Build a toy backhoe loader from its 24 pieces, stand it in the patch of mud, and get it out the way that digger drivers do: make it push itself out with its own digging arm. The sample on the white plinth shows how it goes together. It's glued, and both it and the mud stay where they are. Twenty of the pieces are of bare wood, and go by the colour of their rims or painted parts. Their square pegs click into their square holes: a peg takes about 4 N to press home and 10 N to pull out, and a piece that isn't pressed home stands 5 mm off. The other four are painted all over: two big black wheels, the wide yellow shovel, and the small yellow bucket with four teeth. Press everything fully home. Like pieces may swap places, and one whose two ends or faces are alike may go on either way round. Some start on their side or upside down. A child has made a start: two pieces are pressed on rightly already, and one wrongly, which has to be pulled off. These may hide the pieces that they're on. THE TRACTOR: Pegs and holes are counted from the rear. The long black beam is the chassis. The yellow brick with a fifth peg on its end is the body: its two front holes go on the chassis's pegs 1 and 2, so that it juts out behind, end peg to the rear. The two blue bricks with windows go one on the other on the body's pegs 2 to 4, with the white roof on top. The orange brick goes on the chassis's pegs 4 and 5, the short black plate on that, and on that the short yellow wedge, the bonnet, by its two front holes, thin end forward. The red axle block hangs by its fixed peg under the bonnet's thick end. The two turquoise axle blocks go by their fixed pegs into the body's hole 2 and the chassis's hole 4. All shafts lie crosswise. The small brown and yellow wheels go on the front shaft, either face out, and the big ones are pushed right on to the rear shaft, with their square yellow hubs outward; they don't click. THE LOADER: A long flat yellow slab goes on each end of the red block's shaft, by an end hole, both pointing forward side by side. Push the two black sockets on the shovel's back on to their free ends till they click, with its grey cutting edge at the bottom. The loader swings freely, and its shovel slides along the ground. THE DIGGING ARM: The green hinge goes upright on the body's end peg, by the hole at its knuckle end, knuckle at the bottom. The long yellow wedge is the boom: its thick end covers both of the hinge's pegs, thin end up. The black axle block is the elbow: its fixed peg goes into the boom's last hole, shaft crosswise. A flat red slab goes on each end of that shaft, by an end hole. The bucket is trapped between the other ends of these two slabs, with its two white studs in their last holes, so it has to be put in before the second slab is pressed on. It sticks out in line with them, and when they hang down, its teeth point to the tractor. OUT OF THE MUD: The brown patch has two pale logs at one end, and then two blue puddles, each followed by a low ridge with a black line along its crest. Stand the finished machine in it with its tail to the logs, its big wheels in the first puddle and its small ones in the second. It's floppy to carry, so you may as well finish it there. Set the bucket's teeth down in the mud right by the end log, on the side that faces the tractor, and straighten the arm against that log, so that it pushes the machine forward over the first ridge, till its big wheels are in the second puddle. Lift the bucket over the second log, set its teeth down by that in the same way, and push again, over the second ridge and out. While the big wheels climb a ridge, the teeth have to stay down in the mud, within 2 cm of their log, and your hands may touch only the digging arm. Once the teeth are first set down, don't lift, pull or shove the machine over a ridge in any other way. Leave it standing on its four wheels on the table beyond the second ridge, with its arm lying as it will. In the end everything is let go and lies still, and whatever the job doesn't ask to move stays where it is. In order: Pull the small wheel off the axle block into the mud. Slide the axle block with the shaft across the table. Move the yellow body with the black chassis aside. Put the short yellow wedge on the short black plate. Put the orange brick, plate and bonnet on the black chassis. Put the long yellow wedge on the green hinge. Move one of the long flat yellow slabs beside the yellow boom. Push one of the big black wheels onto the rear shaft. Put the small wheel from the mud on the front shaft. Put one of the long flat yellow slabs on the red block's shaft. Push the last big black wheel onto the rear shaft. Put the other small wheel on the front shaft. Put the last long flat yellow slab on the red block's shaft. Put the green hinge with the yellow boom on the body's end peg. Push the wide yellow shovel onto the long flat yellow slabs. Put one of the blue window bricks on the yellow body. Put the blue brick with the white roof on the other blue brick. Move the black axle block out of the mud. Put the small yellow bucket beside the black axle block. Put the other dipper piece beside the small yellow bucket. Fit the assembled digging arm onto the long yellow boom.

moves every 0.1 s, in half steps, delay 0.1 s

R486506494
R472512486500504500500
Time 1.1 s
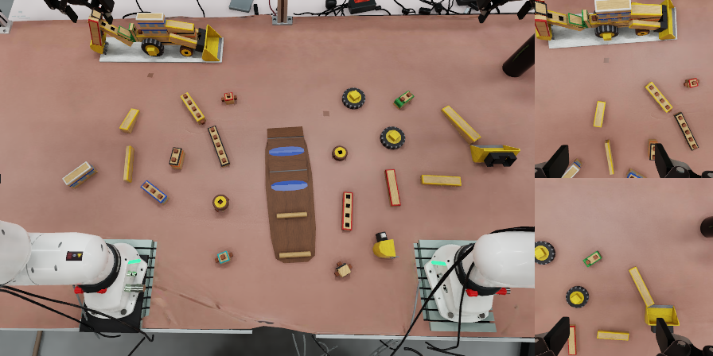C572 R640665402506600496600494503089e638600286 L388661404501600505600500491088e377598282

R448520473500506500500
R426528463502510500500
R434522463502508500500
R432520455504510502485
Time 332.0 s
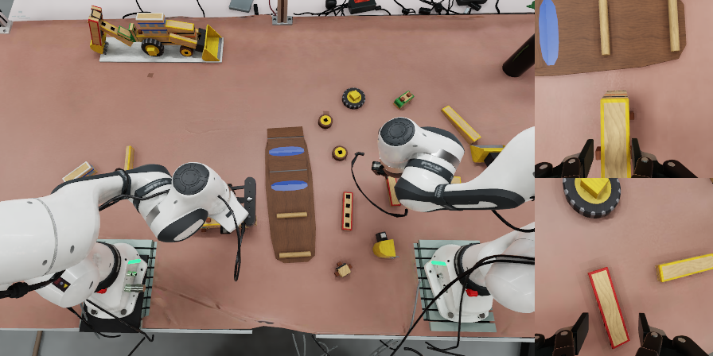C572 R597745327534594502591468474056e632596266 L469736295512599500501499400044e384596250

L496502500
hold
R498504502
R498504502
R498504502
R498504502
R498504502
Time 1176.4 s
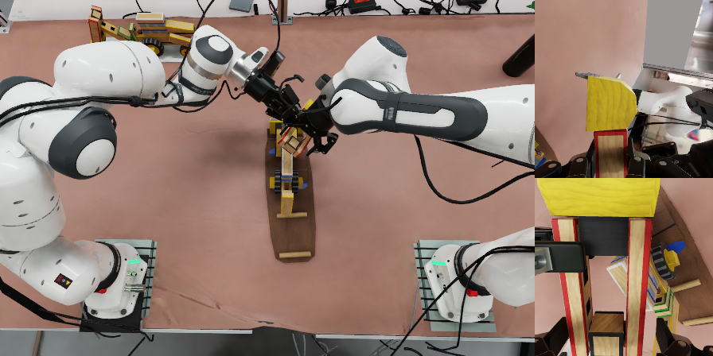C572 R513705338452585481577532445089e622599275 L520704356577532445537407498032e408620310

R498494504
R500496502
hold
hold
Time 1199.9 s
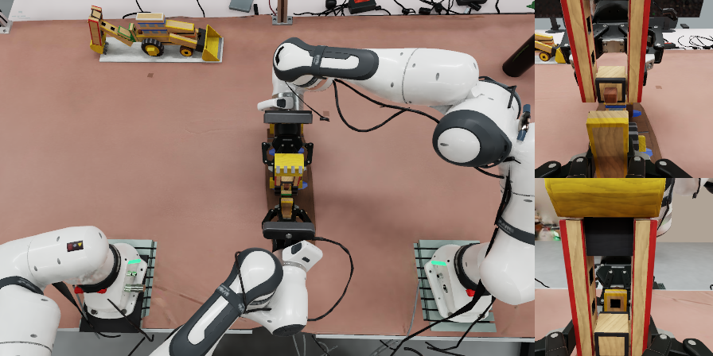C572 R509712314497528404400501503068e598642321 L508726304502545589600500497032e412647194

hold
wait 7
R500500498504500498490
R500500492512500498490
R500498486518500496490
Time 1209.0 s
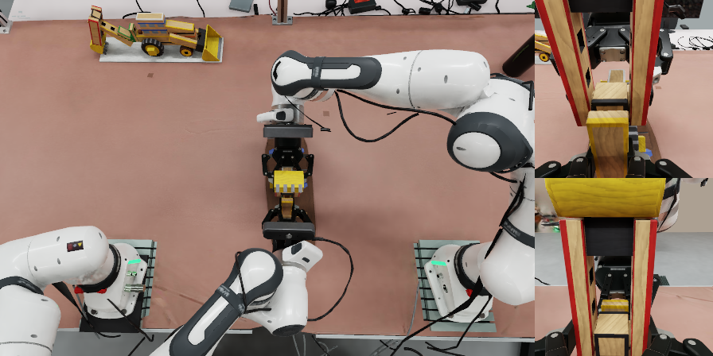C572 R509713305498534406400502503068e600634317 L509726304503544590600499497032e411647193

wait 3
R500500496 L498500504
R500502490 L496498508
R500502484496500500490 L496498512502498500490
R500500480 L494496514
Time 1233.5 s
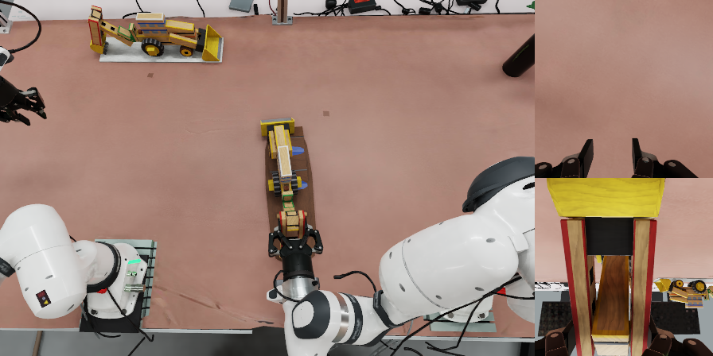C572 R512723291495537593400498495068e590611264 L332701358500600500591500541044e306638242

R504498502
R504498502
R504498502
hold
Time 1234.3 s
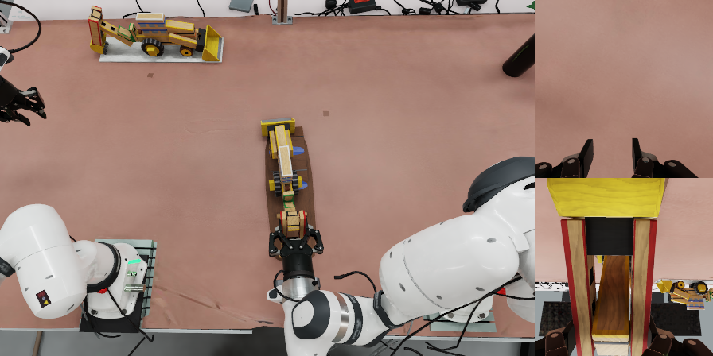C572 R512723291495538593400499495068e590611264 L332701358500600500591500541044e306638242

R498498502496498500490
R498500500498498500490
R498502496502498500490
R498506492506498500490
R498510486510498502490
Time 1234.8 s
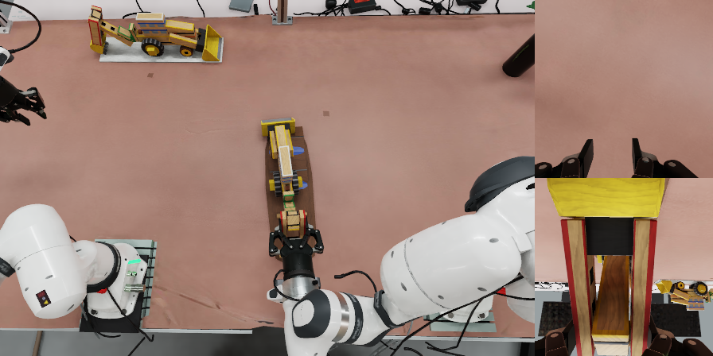C572 R512723291495538592400500495068e591611264 L332701358500600500591500541044e306638242

R498516482514498502490
R494522478516498502490
R490524482514498504490
R484526482512498506490
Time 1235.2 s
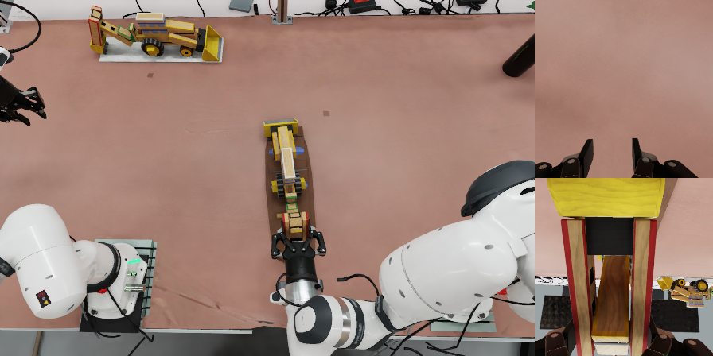C572 R514723290496534594400502495068e590612262 L332701358500600500591500541044e306638242

R480528486512498506490
R478530486512498506490
R476530490510498506490
R476530490510498506490
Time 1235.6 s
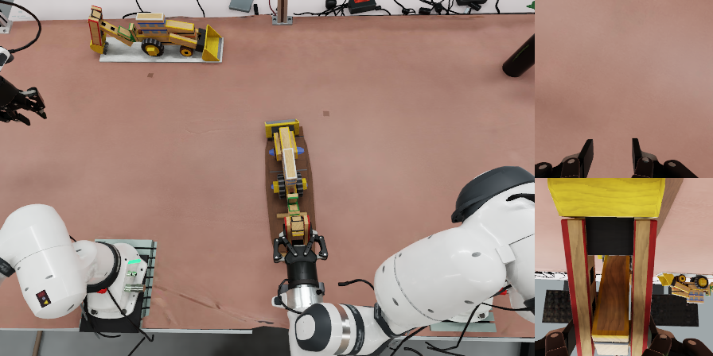C572 R515724288496530595400502495068e587614261 L332701358500600500591500541044e306638242

R476532490510498506490
R476530492510498506490
R476530492508498506490
R476528494506496506490
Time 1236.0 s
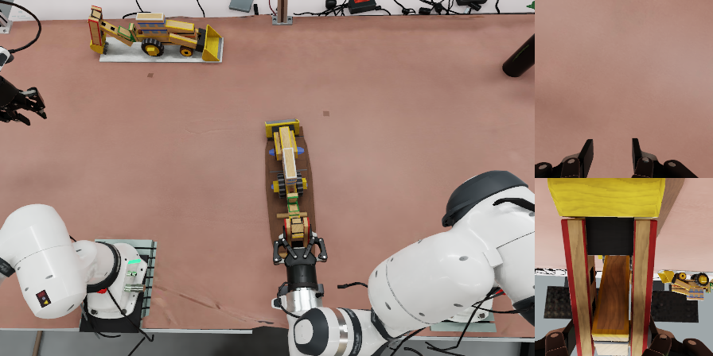C572 R515725287496528596400502495068e585616260 L332701358500600500591500541044e306638242

R476526496506496506490
R478524498504496508490
R478522498504496508490
R478522496504496506490
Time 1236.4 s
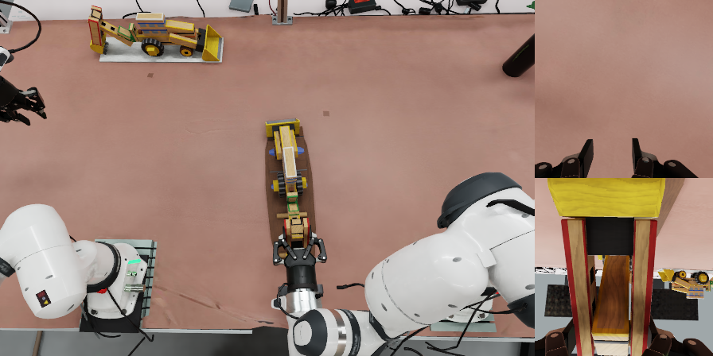C572 R515726287496526596400502496068e583617260 L332701358500600500591500541044e306638242

R478520494502496504490
R480512492
R482512490496496504490
R486512490494496504490
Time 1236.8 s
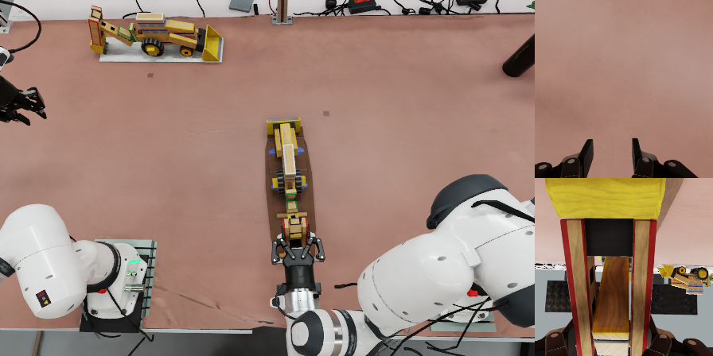C572 R514727287496523597400501495068e581619261 L332701358500600500591500541044e306638242

R488512490494496504490
R490512490494496502490
R492512490494496502490
R492514494494498502490
R494514496492498502490
R496516502488498502490
R498518508486500502490
R498520512480500502490
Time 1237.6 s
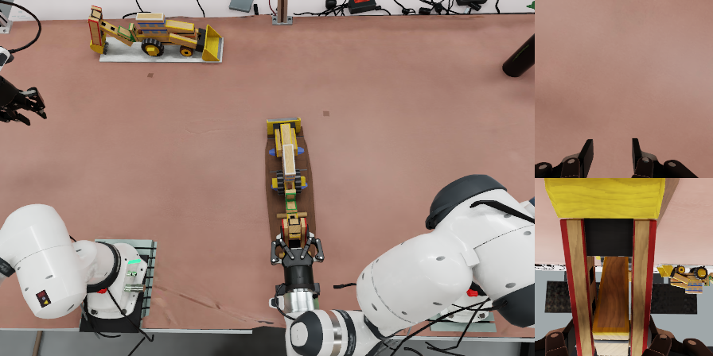C572 R513727287496523597400500495068e581620261 L332701358500600500591500541044e306638242

R498524518476500502490
R500526520472500500490
R502526522470498500490
R506528518468498498490
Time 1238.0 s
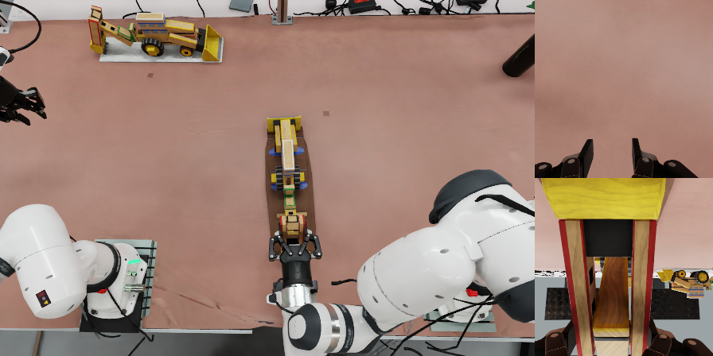C572 R512728290496528596400499496068e582618263 L332701358500600500591500541044e306638242

R508528516468498498490
R510526510468496498490
R510526508468496498490
R512526506470498496490
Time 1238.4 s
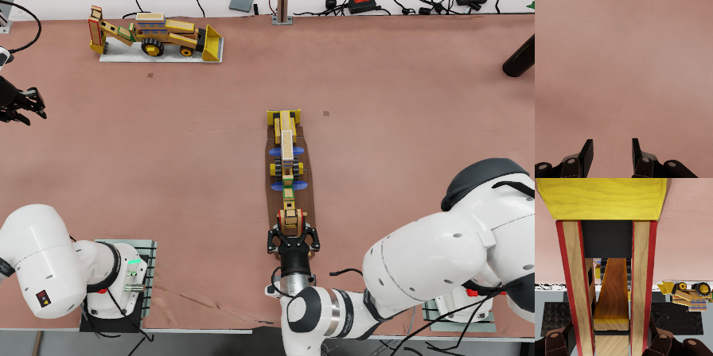C572 R511730294496536593400498496068e585616265 L332701358500600500591500541044e306638242

R514526504470498496490
R514524500470498496490
R516524498470498496490
R516522494470498496490
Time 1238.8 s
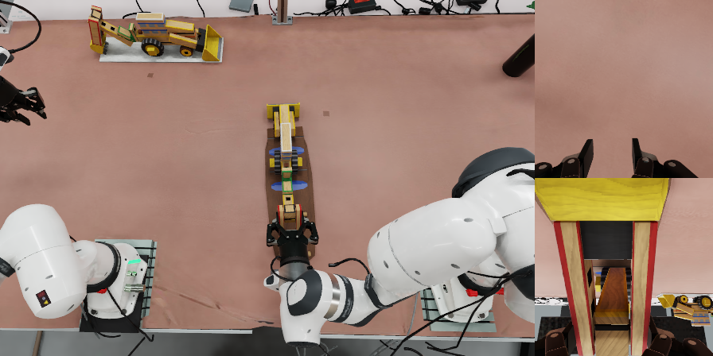C572 R511733298496546589400498497068e588614269 L332701358500600500591500541044e306638242

R516520492470496496490
R518520492472496496490
R520518492472496496490
R520516490472498496490
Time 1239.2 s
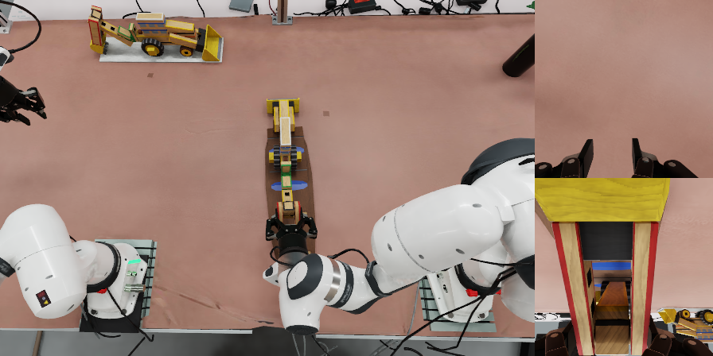C572 R510736301496554584400498497068e591612271 L332701358500600500591500541044e306638242

R520516490472498496490
R520516490472498496490
R520516488472496496490
R520516488472496496490
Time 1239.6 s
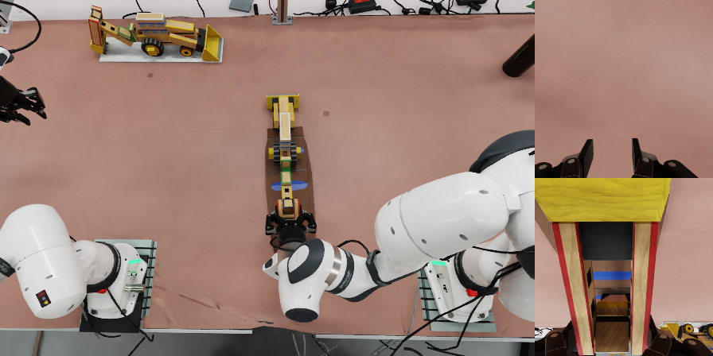C572 R510739303496562578400498497068e593611274 L332701358500600500591500541044e306638242

R520514488474496494490
R520514486474496494490
R520514486474496494490
R520514486474496494490
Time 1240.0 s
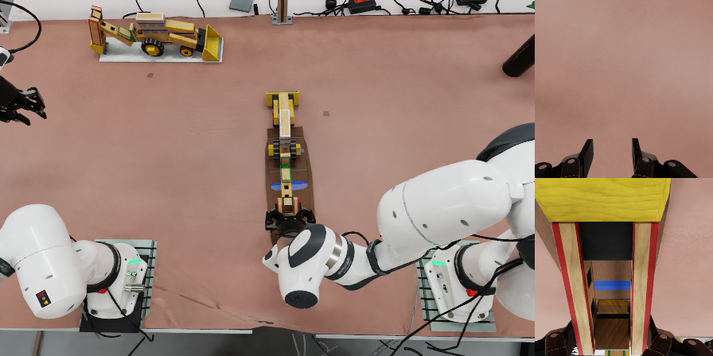C572 R510742305496569573400498497068e594611276 L332701358500600500591500541044e306638242

R520514486474496496490
R520508482478496496490
R520506482480496496490
R520506482480496496490
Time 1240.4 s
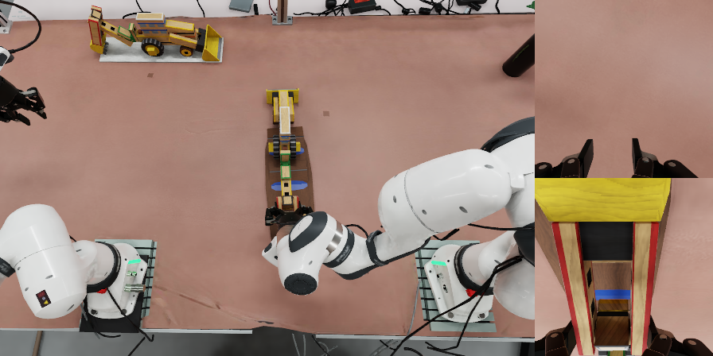C572 R510745307496575566400497497068e595611279 L332701358500600500591500541044e306638242

R520504480482496494490
R520504480482496494490
R518504482482496494490
R518504482484496494490
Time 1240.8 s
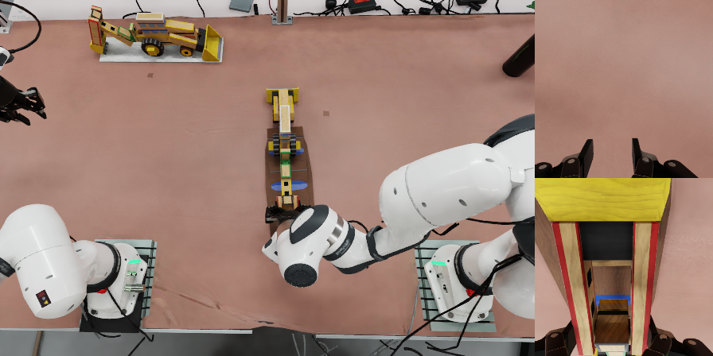C572 R510747308496579562400497497068e596611280 L332701358500600500591500541044e306638242

R518502482484496494490
R518500480486496494490
R518498480488496494490
R518498480490496494490
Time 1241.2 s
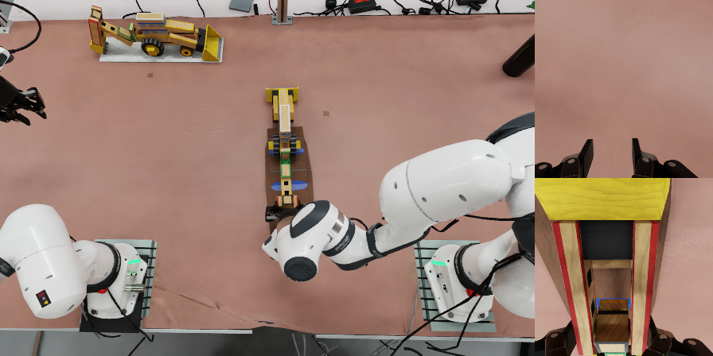C572 R510748308496581559400497497068e596611281 L332701358500600500591500541044e306638242

R518496480492496494490
R518496480492496494490
R518496480492496496490
R518496480494496496490
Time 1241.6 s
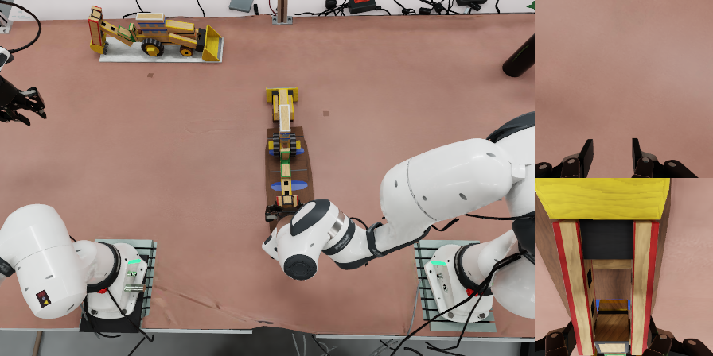C572 R510748308496581558400498497068e596611281 L332701358500600500591500541044e306638242

R518496480494496496490
R518496480494496496490
R518496480496496496490
R518496480496496496490
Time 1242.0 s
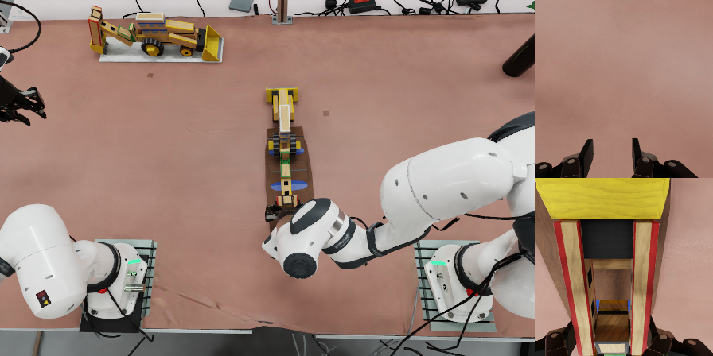C572 R510748308497582557400498497068e597611281 L332701358500600500591500541044e306638242

R518496482496496496490
R518496482496496496490
R518490490500498498490
R518482500502498498490
R518456508506498500490
R516428516508498500490
R516412526520498500490
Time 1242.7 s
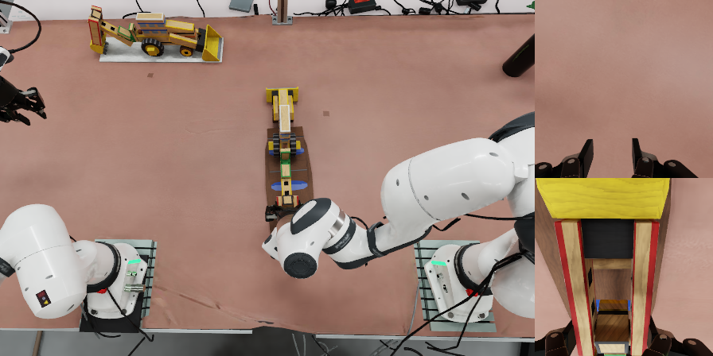C572 R510748308497582557400498497068e597610281 L332701358500600500591500541044e306638242

R514402536530498500490
R514404544540498500490
R512412548546500500490
R509420552550500502490
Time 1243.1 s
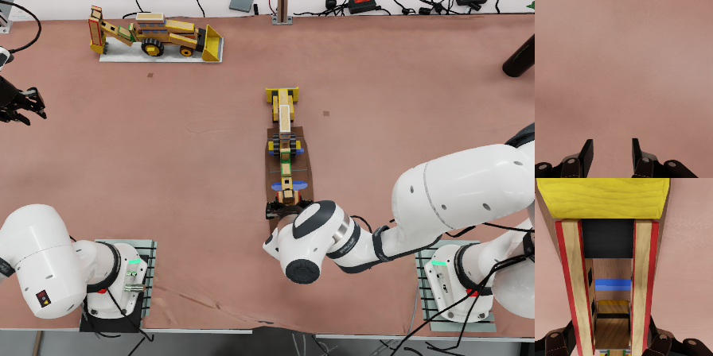C572 R510738310496577564400499495068e600607277 L332701358500600500591500541044e306638242

R507426556550502504490
R507430560550502506490
R505434564550502506490
R505440566548502506490
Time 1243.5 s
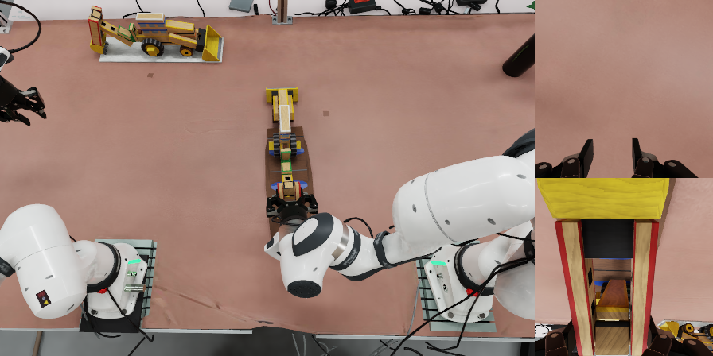C572 R511731315495562578400500494068e600607274 L332701358500600500591500541044e306638242

R503446566546502506490
R501456558538504506490
R502464550530504506490
R500468542524504506490
